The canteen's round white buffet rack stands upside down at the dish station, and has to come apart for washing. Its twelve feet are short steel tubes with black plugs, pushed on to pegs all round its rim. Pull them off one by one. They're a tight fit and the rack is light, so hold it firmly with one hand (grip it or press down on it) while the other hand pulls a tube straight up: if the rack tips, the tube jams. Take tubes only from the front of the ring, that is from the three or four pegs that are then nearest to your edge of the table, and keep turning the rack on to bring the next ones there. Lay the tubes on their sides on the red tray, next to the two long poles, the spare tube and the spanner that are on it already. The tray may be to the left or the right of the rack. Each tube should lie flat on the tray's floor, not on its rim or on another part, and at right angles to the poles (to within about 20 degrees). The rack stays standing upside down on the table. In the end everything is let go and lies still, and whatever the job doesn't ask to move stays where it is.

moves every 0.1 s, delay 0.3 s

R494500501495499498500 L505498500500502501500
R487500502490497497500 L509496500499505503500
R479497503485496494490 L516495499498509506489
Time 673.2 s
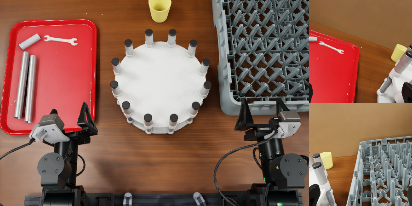C573 R573677309493503600599514507093 L449686306496513599594467508092

R476490504483495493490 L520493498498513508489
R473489506482496491488 L527488496500516510488
R471488507482497491493 L532485495501518510493
R468489508482498491490 L536487493502519511491
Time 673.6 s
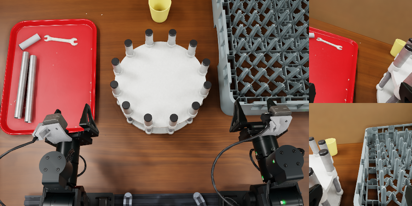C573 R566681309485523596599512513083 L451688305501518598595470504082

R467488509482499492493 L536487492502518511493
R466488511483500494490 L535489491502517511490
R464488511483499495493 L531489491502515511493
R464488510483499496491 L526491493501513510490
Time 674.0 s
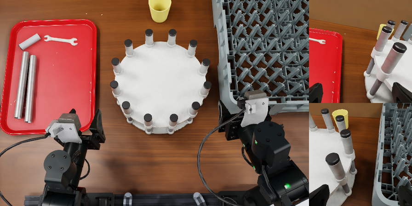C573 R553681310481550584598503520070 L463689303520523595597479485069

R466488509485498497494 L522491495501511509493
R472489508489499499500 L516490497502508507500
R476488507491499500493 L514488498503507506493
R477491505491498500493 L512485500504507505493
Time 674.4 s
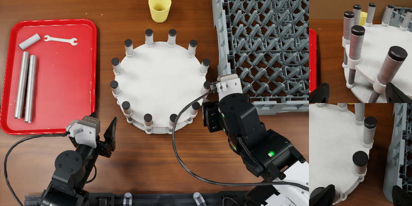C573 R543682312484570570597499524060 L473691300534527590594487469058

R477492504491497500500 L511484501504507505500
R479493502492497501500 L510484501505506504500
R482493502495497502500 L510483501505506502500
R484494502495497502495 L510483501505505501500
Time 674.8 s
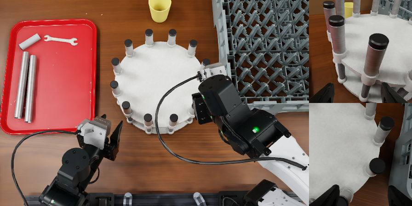C573 R537680313487579559597497525052 L478693299539533586592493461050

R484495501494497501495 L510484501504505501500
R483496501494497500500 L511484501504506501500
R483496502494497500500 L510483502504505500500
R485495501496498501500 L509483502504505500500
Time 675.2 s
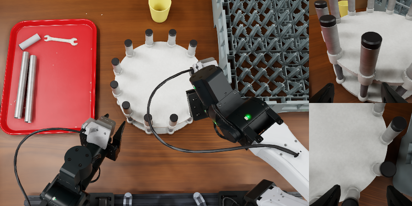C573 R534680314487584553596498528049 L480693299541534584590497457050

R488495501498498502500 L508482501504504499500
R491495500 L506482501504503498500
R492496500 L506481501505503498500
R493496501 L505481501505502498500
